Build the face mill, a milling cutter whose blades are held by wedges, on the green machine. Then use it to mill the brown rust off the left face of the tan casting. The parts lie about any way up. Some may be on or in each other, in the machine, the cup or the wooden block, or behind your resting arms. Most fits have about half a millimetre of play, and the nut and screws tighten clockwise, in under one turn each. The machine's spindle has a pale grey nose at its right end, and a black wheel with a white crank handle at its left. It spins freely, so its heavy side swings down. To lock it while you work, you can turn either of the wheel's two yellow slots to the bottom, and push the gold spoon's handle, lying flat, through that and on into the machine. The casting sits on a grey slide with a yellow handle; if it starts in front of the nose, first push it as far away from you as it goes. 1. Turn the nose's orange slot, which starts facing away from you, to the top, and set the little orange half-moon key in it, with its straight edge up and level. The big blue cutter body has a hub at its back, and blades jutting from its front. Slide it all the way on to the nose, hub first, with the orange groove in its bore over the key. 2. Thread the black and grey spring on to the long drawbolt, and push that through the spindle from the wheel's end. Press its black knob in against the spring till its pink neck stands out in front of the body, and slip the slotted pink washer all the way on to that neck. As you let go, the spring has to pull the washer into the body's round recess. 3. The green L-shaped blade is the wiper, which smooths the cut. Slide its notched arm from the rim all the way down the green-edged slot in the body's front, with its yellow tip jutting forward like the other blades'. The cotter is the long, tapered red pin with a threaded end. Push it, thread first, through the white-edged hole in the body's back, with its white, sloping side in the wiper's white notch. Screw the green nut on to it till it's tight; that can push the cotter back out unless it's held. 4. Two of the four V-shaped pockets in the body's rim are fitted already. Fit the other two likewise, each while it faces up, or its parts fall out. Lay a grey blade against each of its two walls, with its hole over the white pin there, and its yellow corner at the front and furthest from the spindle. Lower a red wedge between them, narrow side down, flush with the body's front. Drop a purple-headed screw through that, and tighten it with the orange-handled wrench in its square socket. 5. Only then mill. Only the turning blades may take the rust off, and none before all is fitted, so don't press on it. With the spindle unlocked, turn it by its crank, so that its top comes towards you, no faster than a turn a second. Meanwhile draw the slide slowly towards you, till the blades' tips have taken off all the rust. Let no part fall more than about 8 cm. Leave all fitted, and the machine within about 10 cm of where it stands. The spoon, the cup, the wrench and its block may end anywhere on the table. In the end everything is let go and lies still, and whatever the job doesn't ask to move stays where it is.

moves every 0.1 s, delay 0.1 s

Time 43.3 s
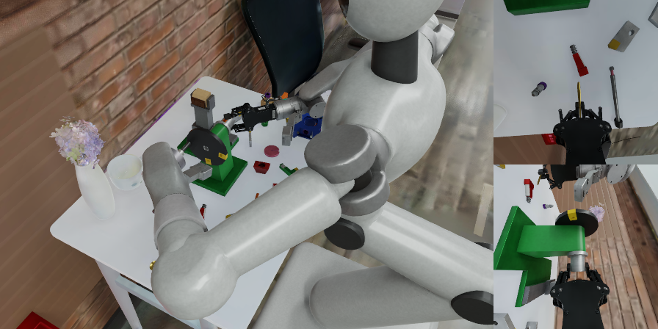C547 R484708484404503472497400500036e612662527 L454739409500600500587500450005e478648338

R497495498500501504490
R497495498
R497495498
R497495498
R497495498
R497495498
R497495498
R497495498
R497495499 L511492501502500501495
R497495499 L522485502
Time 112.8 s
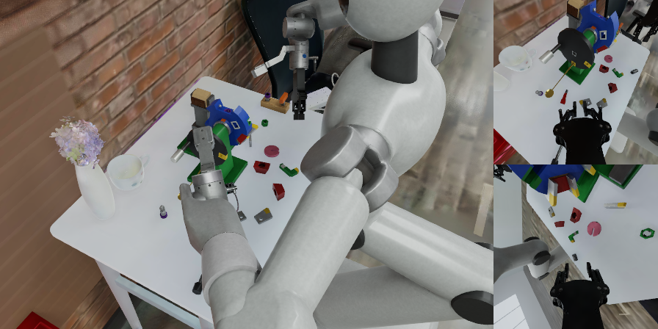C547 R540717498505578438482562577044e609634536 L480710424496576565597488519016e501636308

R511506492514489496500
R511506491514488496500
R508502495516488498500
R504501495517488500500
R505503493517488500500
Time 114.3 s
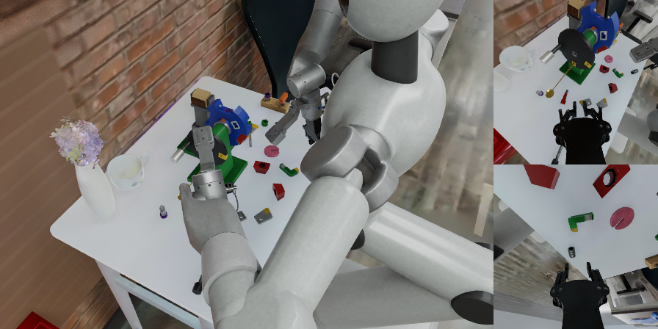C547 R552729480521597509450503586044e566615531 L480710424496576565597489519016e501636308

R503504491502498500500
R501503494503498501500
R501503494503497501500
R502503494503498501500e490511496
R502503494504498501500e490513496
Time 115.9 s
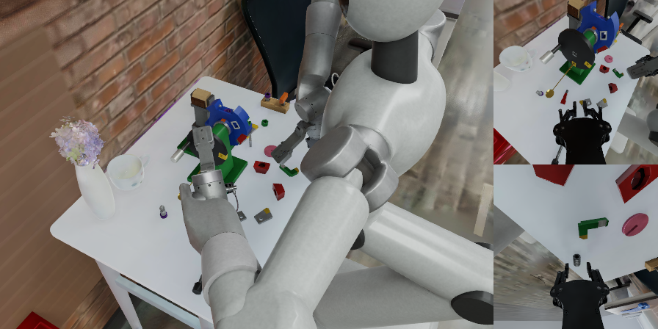C547 R554737476518596520445493583044e555627527 L480710424496576565597489519016e501636308

R502509502
R502508502
R502507502
R502507502e507511504
R502507502e508512504
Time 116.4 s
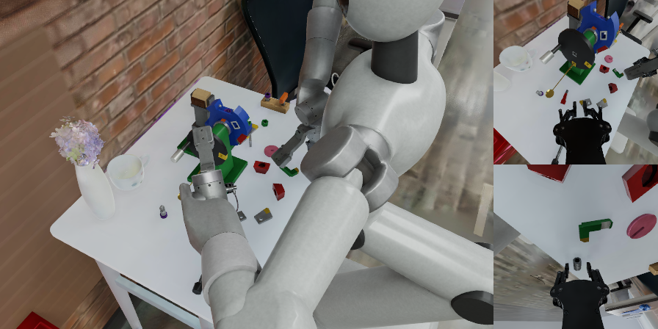C547 R554741477518596520445493583044e557631528 L480710424496576565597489519016e501636308

R503506501
R502503501500500500460
R500501501500500500460
R500501501500500500468
R500501501500500499481
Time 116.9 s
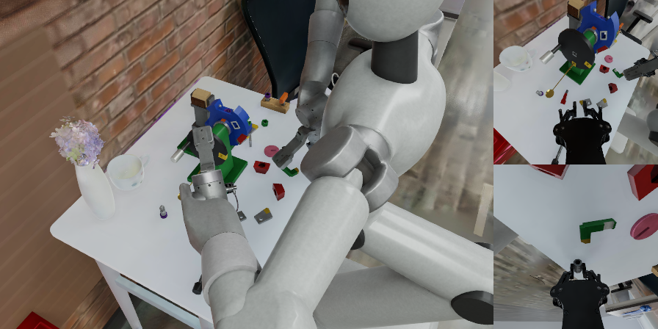C547 R555743477518596519445493583020e558634528 L480710424496576565597489519016e501636308

R500500501500500499481
R500500501500500500481
hold
hold
hold
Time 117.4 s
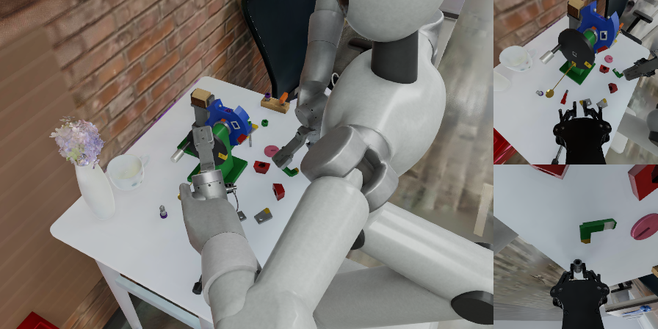C547 R555743477518596519445494583020e559633529 L480710424496576565597489519016e501636308

hold
R501494501
R502488502
R501480501
R499474501
R497482500
R497494500
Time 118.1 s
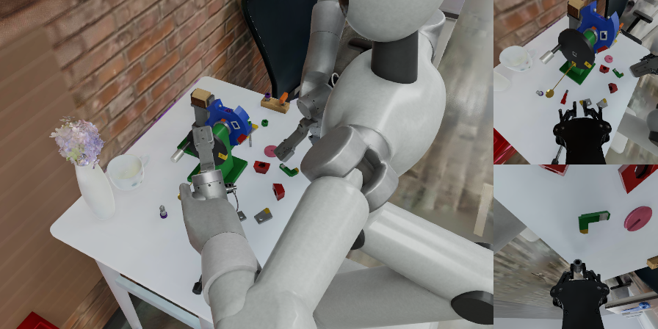C547 R555735477518596519445494583020e560628530 L480710424496576565597489519016e501636308

R499499500
hold
hold
L497504489499503501514
L495509478498505503514
L493514468496505503509
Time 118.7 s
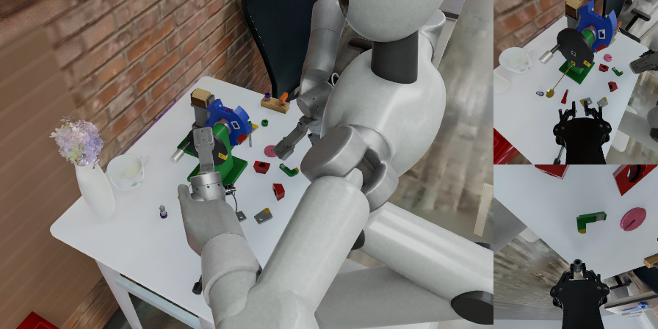C547 R555734478518596519445494583020e560627530 L478711421497576565599491515028e502634307

L495516465495507502500
L494514469496506502500
L494514469496506502500
L495515466496507502500
L495514469496505502500
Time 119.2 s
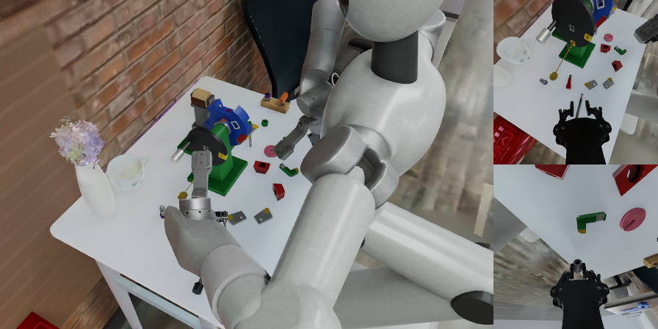C547 R555734478518596519445494583020e560627530 L476717407501579561600497503030e507628304

L495514469496505502500
L495515467496507502500
L495514469496506502500
L496514469497506502500
L495515466496507502500
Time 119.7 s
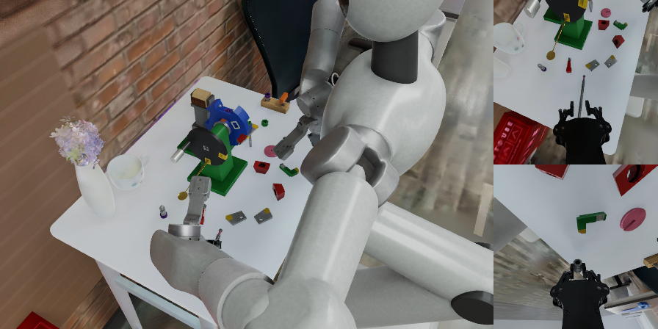C547 R555734477518596519445494583020e560627530 L472723391504583556599502490030e510624303

L495514468496506502500
L496512472497505502500
L497512473497505502500
L498511475497505501500
L499509480497504501500
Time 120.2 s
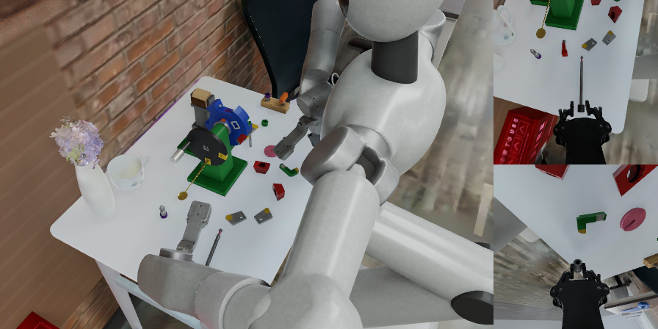C547 R555734477518596519445494583020e560627530 L469729377506586551598506479030e511622303

L499506486498502501500
L500505489498502500500
L500506488
L500505490499502500500
L501505492
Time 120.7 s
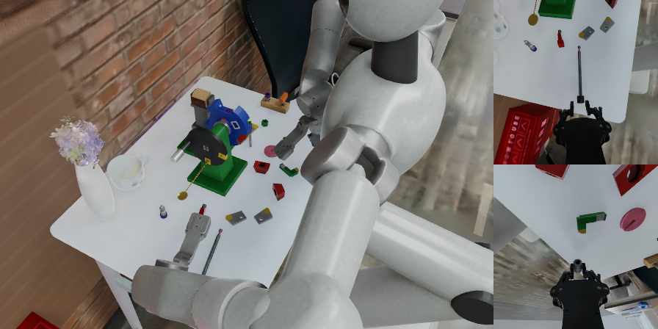C547 R555734477518596519445494583020e560627530 L468731372506587549597507476030e511622303

L502504493499501500500
L502504493499502500500
L501504492
L501504492499501500500
L502503495
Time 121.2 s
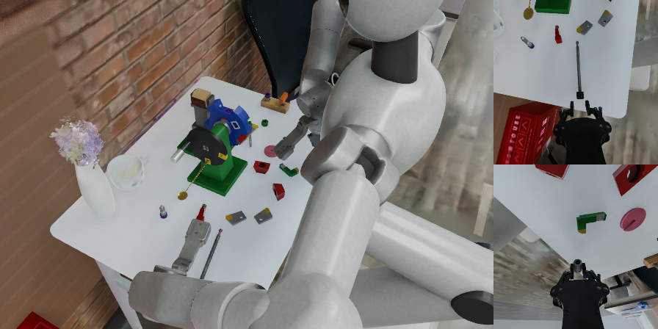C547 R555734477518596519445494583020e560627530 L467732369506588548596508474030e511622303

L502502497
L502501498
L502501498
L502501498
L502501498
L502501498
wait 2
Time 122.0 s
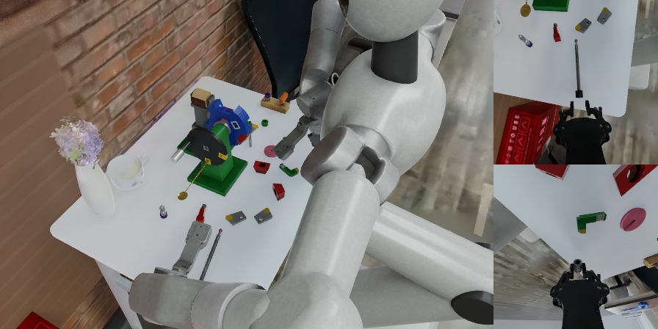C547 R555734477518596519445494583020e560627530 L468733369506588547596507473030e510622303

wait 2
L501508505
L501514509
L501515510
L500513507
L500510505
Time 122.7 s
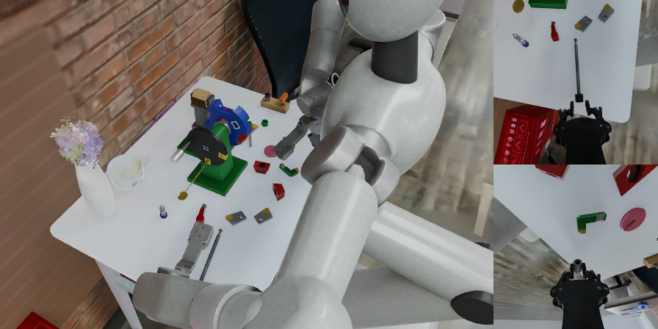C547 R555734477518596519445494583020e560627530 L468738372507588547596507473030e508626303

L500508505
L500507504
L500507504
L500506503
L500506503
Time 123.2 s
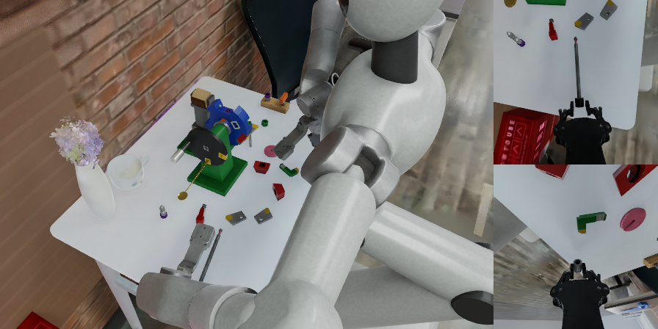C547 R555734477518596519445494583020e560627530 L469741373507588547596507473030e507629304

L499506503
L499503502499500500470
L499501501500500500470
L499500501500500500478
L499500501500500500478
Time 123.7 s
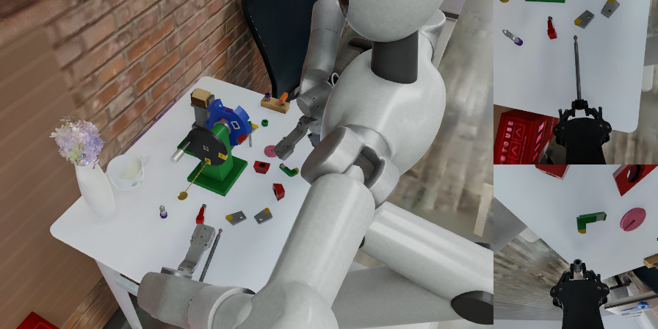C547 R555734477518596519445494583020e560627530 L469743374507588547596507473022e506630304

L499500502500500500478
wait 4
L500494500
L500488500
L500477502
L500471504
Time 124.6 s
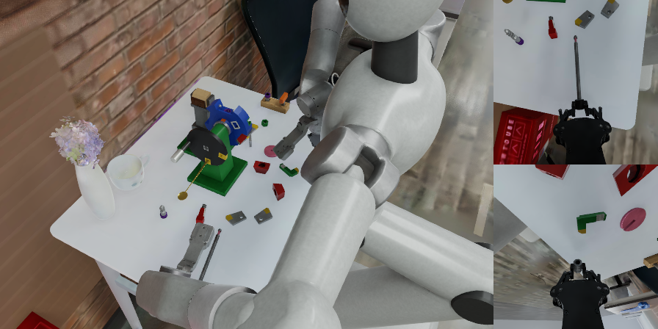C547 R555734477518596519445494583020e560627530 L469739373507589546596506473022e507628304

L499480503
L500492503
L502497503
L502497503
L502498503
L502498504
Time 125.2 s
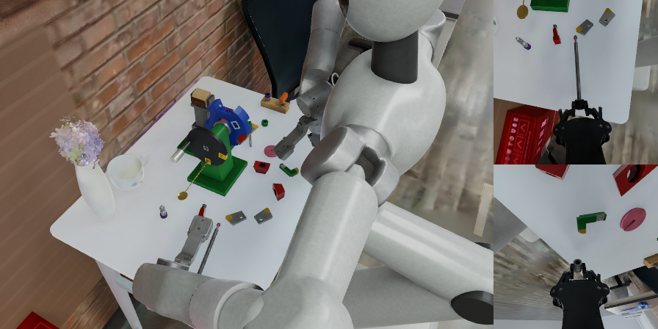C547 R555734477518596519445494583020e560627530 L468735373507588546596507473022e509625303

L501498503
L500499502
hold
hold
R496500500500496499490 L501495512502504502490
R492500501500491498490 L503490525502508503490
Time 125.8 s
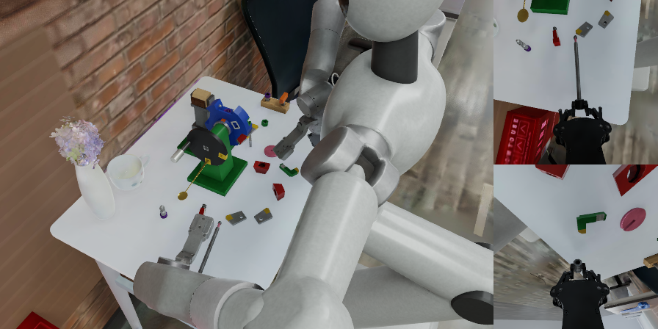C547 R555734477519596519443495582020e559627529 L469734375507588547595508471023e508626303

R487500502500488498490 L505488534503511503490
R487500502500488497490e485491491 L505487535503511503490
R487500502499489497490e485490491 L504487533503510504490
R486499504500488498490 L504487535503511504490
R486499504500488498490 L505487535503511503490
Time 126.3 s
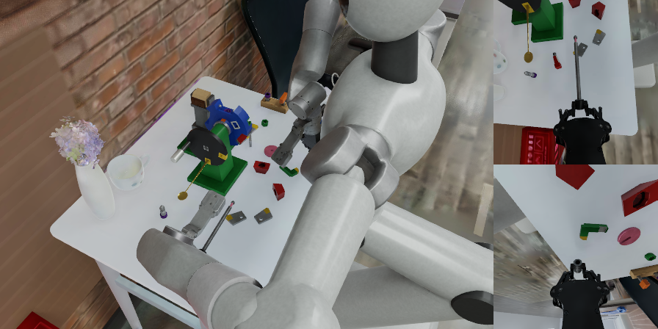C547 R550734478519596522428499569020e555625526 L471728390510587549589514456023e506630305

R487500502500488498490 L505487535503511503490
R489501501500488497490e487494491 L505487534503511503490
R489501500499488496490e480481484 L505487535503511503490
R486499504500488498490 L504487534503510504490
R483498505500486498490 L504487533503510504490
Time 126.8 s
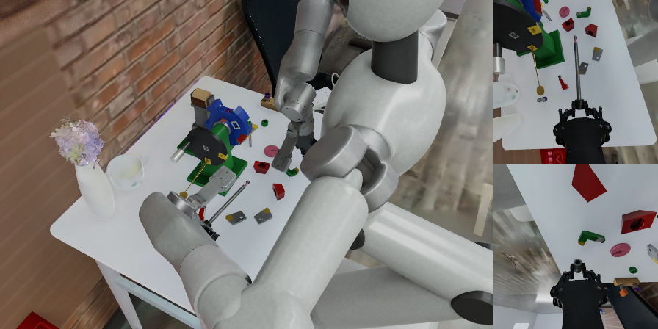C547 R544734479519595524414504552020e549622522 L473722407515585550578521441023e500637309

R484499504500483496490e480478478 L505488532503510503490
R482499504500482496490e477471471 L503493519502506502490
R481498504500482497490 L500498506
R480497504500481498490
R481497503499481498490
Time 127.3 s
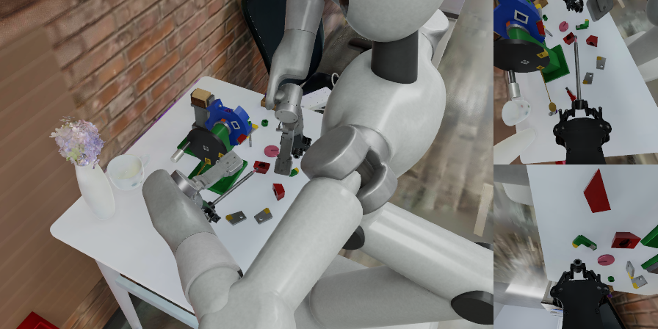C547 R536734480517595528403512519020e540610511 L475718416517584551570526434023e496642313

R483497502498482499490
R483496501497482499490
R485495500497482499490e503494501
R485495500497482500490e507499509
R490497495494484500490
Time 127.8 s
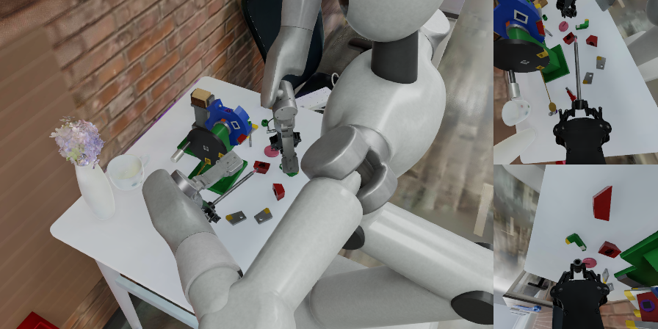C547 R527732480509596527402513484020e539602505 L475718416517584551570526434023e495642313

R491496494493483501490
R490494495494483501490e512496512
R491493495494483501490e515501518
R493494491491485502490
R494494491491485502490
